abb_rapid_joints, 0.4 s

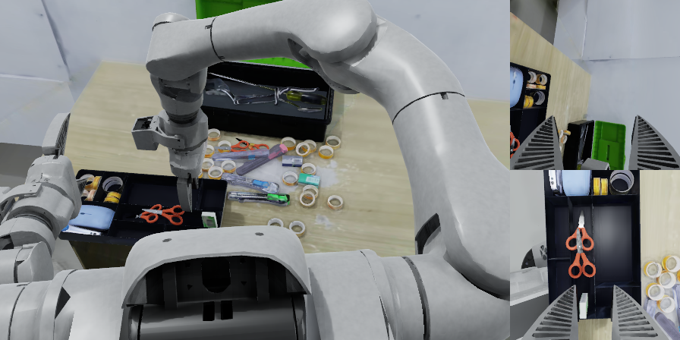R joints 18 4 -117 -71 87 -64 23, 473 77 87, 1 4 -100, 98 -21 0, 52. L joints 126 -12 -10 -167 -96 12 56, 440 266 277, 93 3 -36, 36 2 93, 119. Camera -169 -13 903, 65 -5 -76, -8 -100 0
T_ROB_R: MoveAbsJ [18.5,3.7,-116.9,-71.2,87.3,-64.4,23.0], vmax, fine, tool0;
T_ROB_R: g_MoveTo 52.2;
T_ROB_L: MoveAbsJ [125.9,-11.7,-9.8,-166.7,-95.9,11.6,55.6], vmax, fine, tool0;
T_ROB_L: g_MoveTo 118.9;

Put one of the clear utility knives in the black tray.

T_ROB_R: MoveAbsJ [22.0,-10.8,-123.9,-78.1,83.9,-55.6,26.6], vmax, fine, tool0;
T_ROB_R: g_MoveTo 42.0;
